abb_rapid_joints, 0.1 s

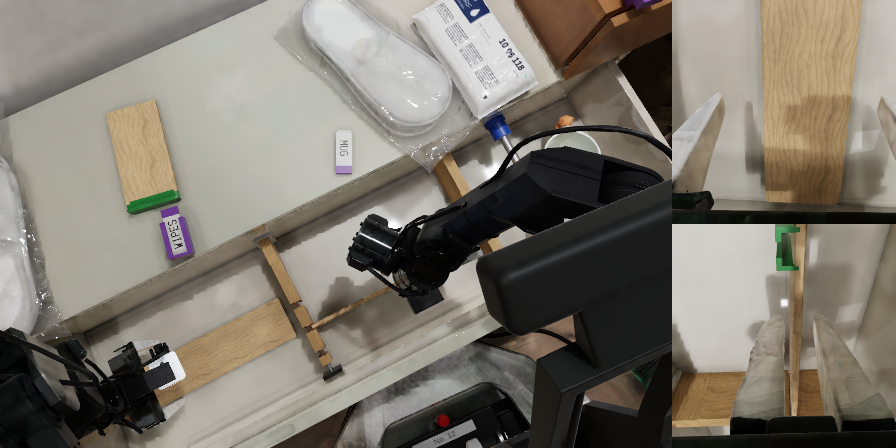R joints 46 143 -94 16 -25 125, 276 -10 -85, 1 2 -100, -100 -7 -1, 19. L joints 22 137 -61 -17 -37 105, 290 409 -136, 5 -35 -94, -100 -7 -2, 97. Camera 251 119 762, 17 -7 -98, -40 -92 0
T_ROB_R: MoveAbsJ [45.6,143.0,-93.6,15.7,-25.4,124.6], vmax, fine, tool0;
T_ROB_R: g_MoveTo 19.3;
T_ROB_L: MoveAbsJ [22.2,137.1,-61.2,-16.9,-36.9,105.4], vmax, fine, tool0;
T_ROB_L: g_MoveTo 97.4;

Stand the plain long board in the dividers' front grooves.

T_ROB_R: MoveAbsJ [45.6,143.4,-94.0,16.4,-25.7,125.2], vmax, fine, tool0;
T_ROB_R: g_MoveTo 20.0;
T_ROB_L: MoveAbsJ [23.0,137.2,-61.2,-16.1,-36.5,105.6], vmax, fine, tool0;
T_ROB_L: g_MoveTo 98.7;
